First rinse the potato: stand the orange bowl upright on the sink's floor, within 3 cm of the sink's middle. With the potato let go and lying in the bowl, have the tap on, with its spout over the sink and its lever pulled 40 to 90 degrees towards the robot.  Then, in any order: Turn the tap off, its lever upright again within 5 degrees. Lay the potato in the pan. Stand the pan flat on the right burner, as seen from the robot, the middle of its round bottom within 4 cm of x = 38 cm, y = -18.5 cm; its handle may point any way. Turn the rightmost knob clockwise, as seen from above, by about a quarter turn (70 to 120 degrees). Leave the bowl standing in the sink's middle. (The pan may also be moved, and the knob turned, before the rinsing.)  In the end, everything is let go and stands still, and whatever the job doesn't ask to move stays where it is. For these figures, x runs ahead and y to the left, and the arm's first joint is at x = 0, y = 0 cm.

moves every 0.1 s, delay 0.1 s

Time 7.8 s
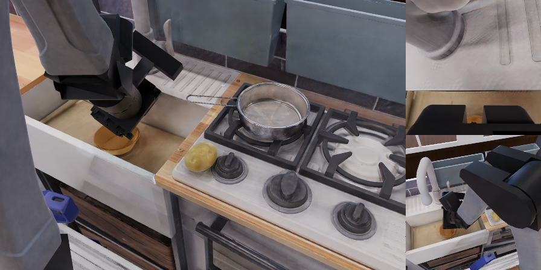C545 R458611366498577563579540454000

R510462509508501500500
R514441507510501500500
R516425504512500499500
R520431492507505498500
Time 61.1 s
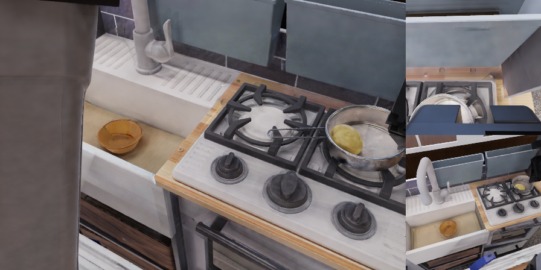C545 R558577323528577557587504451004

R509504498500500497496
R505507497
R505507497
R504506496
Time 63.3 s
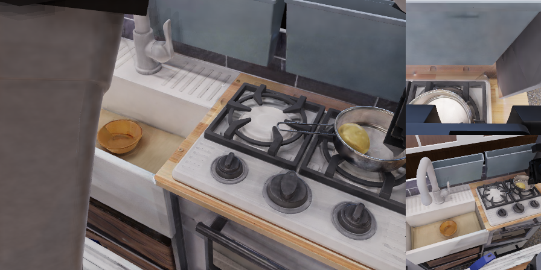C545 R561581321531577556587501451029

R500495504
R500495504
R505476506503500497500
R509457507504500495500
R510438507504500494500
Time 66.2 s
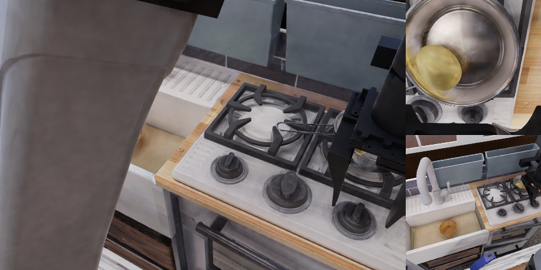C545 R540582302498600499587501451052

R499509502
R499508502
R499505502
R499502502
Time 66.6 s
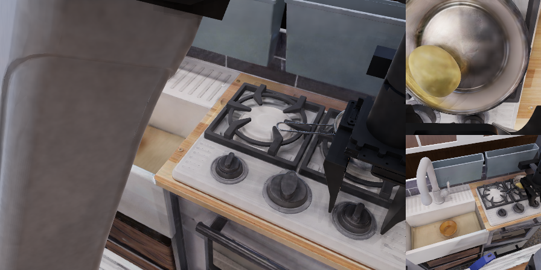C545 R540585302498600498587501451052

R500501503
R501500503
R501500503
R500500503
R500500503
R500500502
hold
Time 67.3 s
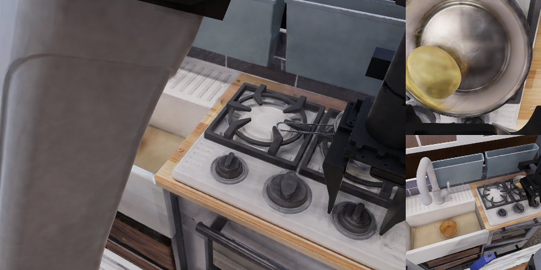C545 R540585302498600499587501451052

hold
hold
R500500501501500500460
R500500501501500500460
R500500501500500500462
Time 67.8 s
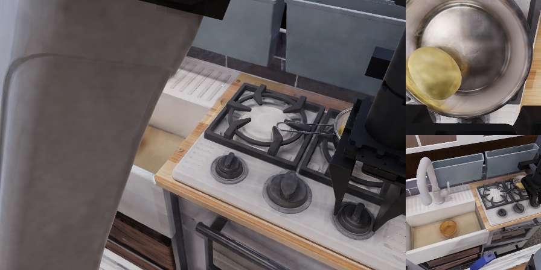C545 R539585302498600499587501451031

R500500500500500500470
R501500500500500500470
R500500500500500500470
R500500500500516500490
R500500500500532500490
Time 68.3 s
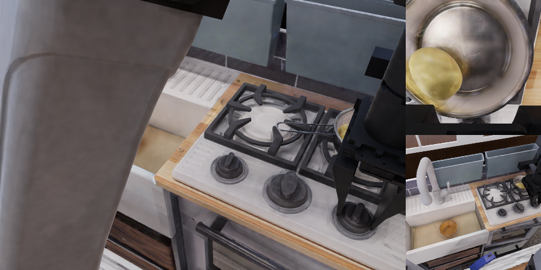C545 R539585302498600498586501450031

R501500500501552500490
R501500501501565500490
R501500501501573501490
R501500501501577501490
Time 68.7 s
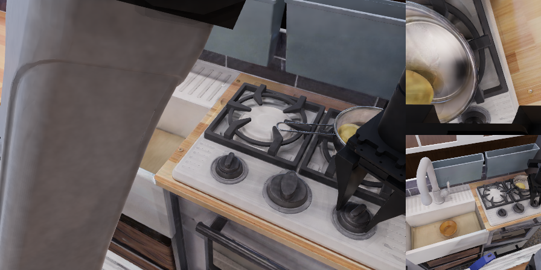C545 R539585303499600499556500417030

R501500500500578501490
R500500499500577501490
R500500499500570501490
R500500498500563501490
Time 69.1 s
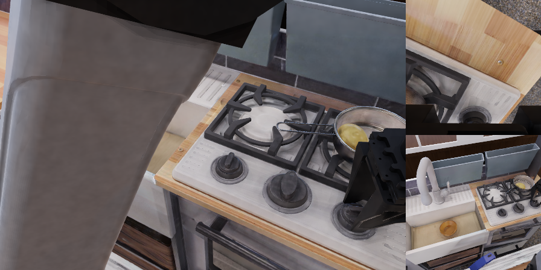C545 R539585303498600500485500401030

R499500497499543501490
R499500497499526501490
R498500496499514500490
R498500496499508500490
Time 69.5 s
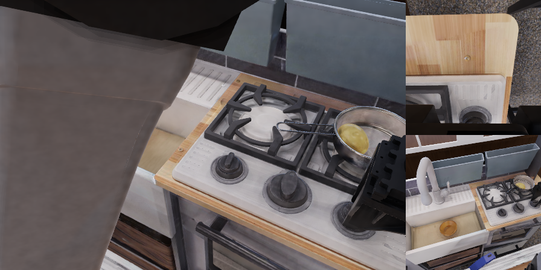C545 R539585304498600501447499415030

R498500496499505500490
R498500496499503500490
R498500496
R498500496
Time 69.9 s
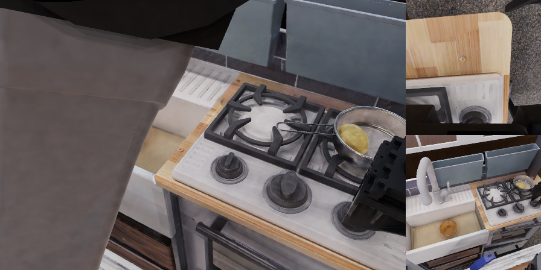C545 R539585304498600501443499418030

R498500496
R498500496
R498500496
R498500497
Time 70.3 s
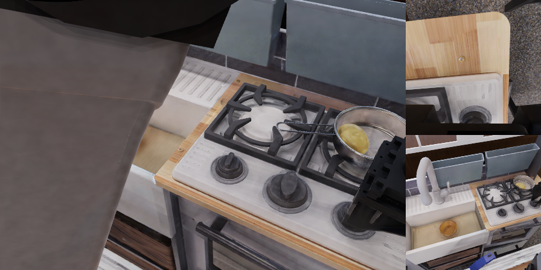C545 R539585304499600501442500419030

R498500497
R499500497499499501525
R499500497499499500525
R500500498499500500524
R504497503
R505496505
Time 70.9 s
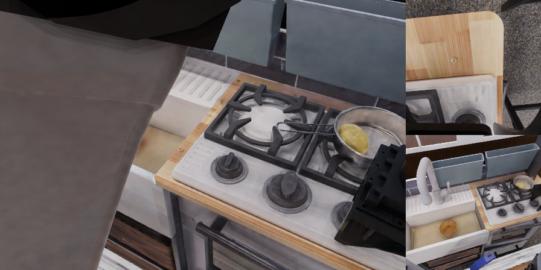C545 R538586302497600499442498418056

R505496504
R505496504
R505496504
R510482505502500496500
R514468507503500495500
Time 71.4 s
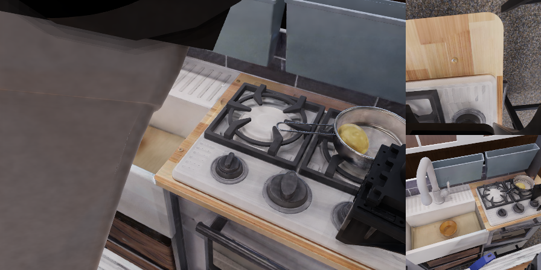C545 R538585302497600499442497418055

R511452506503500495500
R507441504502500496500
R502447503502500497500
R502458502502500497500
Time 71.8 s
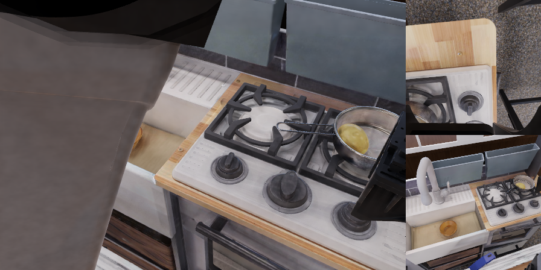C545 R540570302496600498442497418055

R500476502
R500488502
R501493502502500497500
R501493502502501497500
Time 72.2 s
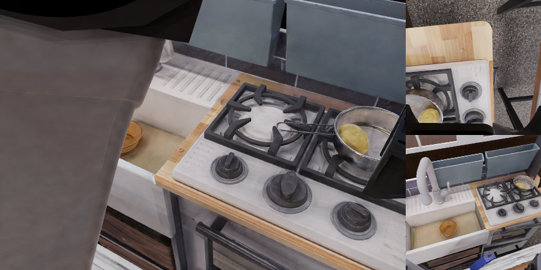C545 R539566302496600498442496418055

R501493502
R500493502
R500494502
R500496501
hold
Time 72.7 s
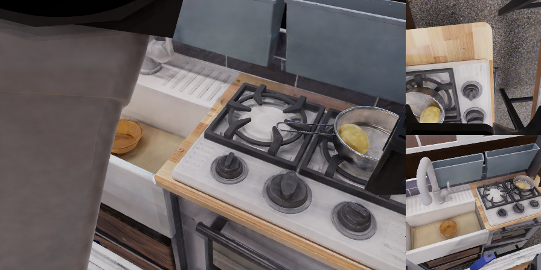C545 R539564302498600499442498419055

hold
hold
hold
hold
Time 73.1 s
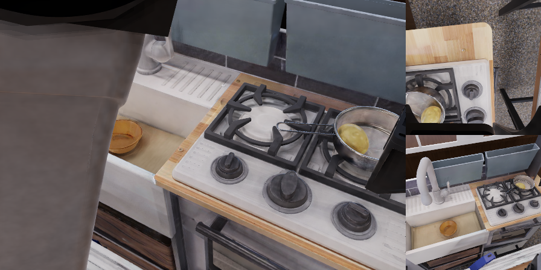C545 R539564302499600499442499419055

hold
hold
hold
hold
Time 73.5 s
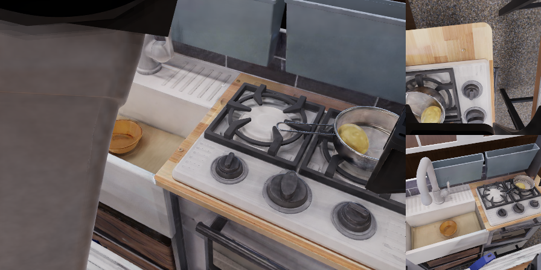C545 R539564302499600499442499419055

hold
hold
hold
hold
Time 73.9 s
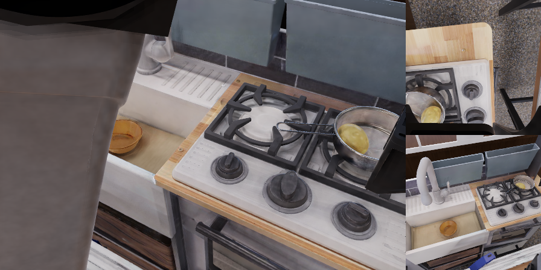C545 R539564302499600499442499419055

done
